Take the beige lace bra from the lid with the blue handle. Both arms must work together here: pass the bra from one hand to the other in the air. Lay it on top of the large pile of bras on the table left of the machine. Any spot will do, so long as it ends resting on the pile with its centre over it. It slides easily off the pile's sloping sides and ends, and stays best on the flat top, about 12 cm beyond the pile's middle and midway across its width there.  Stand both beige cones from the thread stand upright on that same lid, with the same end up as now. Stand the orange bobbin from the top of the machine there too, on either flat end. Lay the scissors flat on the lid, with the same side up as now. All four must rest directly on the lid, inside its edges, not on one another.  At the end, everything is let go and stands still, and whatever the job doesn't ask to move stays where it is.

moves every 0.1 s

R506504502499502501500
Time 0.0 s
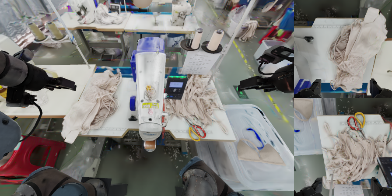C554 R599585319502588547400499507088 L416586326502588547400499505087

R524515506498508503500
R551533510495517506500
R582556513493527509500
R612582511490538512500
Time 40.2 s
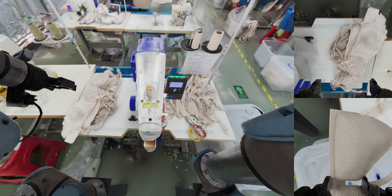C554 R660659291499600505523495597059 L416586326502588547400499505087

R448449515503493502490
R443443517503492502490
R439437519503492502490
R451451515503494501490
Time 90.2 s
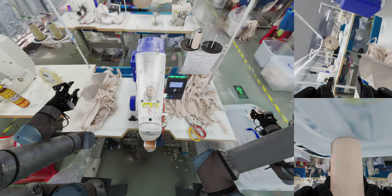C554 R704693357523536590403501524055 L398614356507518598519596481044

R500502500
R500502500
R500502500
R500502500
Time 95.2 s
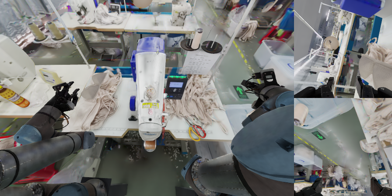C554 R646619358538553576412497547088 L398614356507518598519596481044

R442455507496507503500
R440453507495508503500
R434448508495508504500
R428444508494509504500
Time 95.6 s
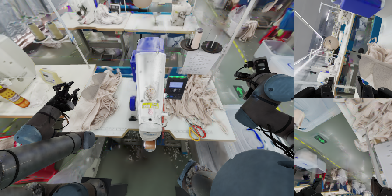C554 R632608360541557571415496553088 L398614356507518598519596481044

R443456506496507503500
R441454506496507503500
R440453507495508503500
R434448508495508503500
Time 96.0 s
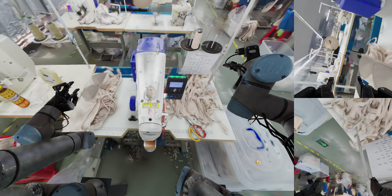C554 R617597361544561566419496558088 L398614356507518598519596481044

R428444509494509504500
R443455507496507503500
R441454507495507503500
R440453507495508503500
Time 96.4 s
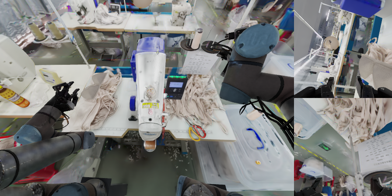C554 R602585363546565560423496563088 L398614356507518598519596481044

R433449508495508503500
R428445509494509503500
R443457507496507502500
R442455507495507503500
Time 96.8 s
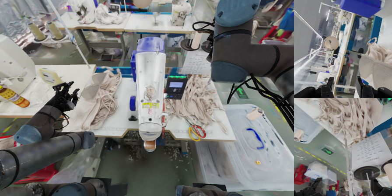C554 R586573365548569554427497569088 L398614356507518598519596481044

R440454508495508503500
R433449509494508504500
R428445510494509504500
R443457507495507503500
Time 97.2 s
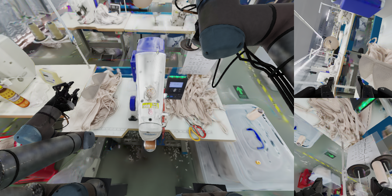C554 R571561367549573548432498573088 L398614356507518598519596481044

R446459506496507502500
R448461506496506502500
R452465506496506502500
R456468506497505502500
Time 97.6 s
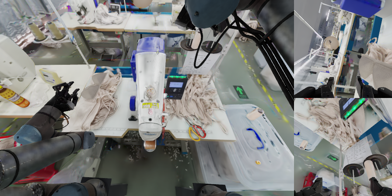C554 R558552368550575542436499577088 L398614356507518598519596481044

R468477504497504502500
R479486503498503501500
R489492502
R494497502
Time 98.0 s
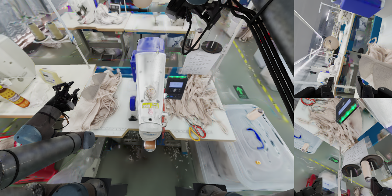C554 R552547369551577540438500579088 L398614356507518598519596481044

R498499502
hold
hold
hold
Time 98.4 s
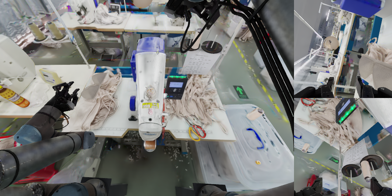C554 R552547369551577539439500579088 L398614356507518598519596481044

R502503512
R509512543
R520525584
R535542623
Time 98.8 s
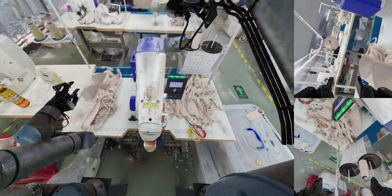C554 R553549378551577539439500579088 L398614356507518598519596481044

R532538606
R543549618
R548553613
R539543587
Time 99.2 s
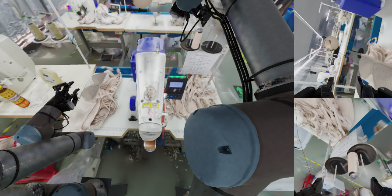C554 R562560407551577539439500579088 L398614356507518598519596481044

R535538571
R523525544
R515515527
R508508514
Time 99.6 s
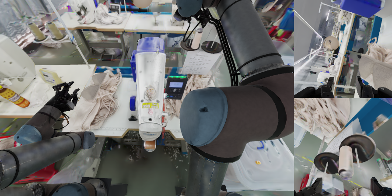C554 R569568420551577539439500579088 L398614356507518598519596481044

R505504507
R502501503
R502500502
hold
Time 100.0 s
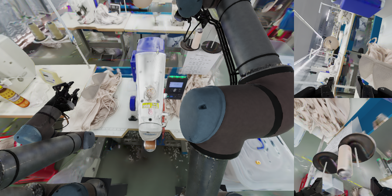C554 R569568421551577539439500579088 L398614356507518598519596481044

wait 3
R510517508500502500500
R530549523500507500500
R541567530500510500500
R537560526500509500500
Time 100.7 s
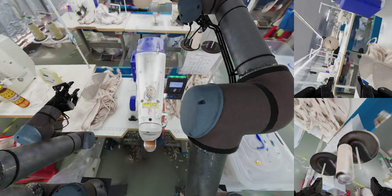C554 R575576425552577537442500581088 L398614356507518598519596481044

R527544518500507500500
R516526510500504500500
R508514505
R504507502
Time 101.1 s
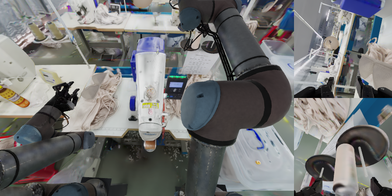C554 R580584429554577535445500584088 L398614356507518598519596481044

R502504501
R501503500
hold
hold
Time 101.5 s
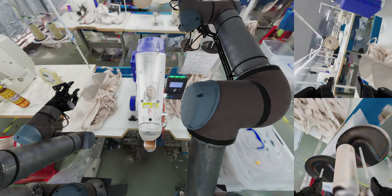C554 R580585429554577535446500584088 L398614356507518598519596481044

hold
hold
R499498500
R499498500
R499498500
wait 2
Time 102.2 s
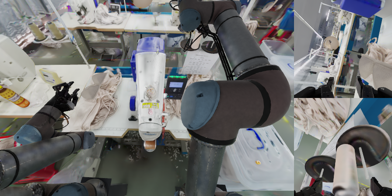C554 R580585429554577535446500584088 L398614356507518598519596481044

hold
hold
hold
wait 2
R500501500500500500460
